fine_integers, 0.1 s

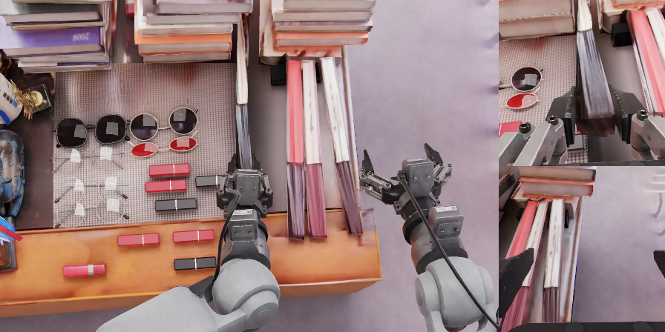R 426 -206 183, 81 13 -57, 15 -99 -1, 100. L 419 43 111, 80 4 -59, 4 -100 -1, 27. Camera 109 26 1384, 23 1 -97, 2 -100 0
42587,-20571,18274,-27064,-1933,-14173,10040,41894,4306,11106,-27810,-555,-14036,2733

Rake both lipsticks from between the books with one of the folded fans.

42587,-20571,18274,-27064,-1933,-14173,10040,45053,4280,13293,-27983,-715,-13895,0
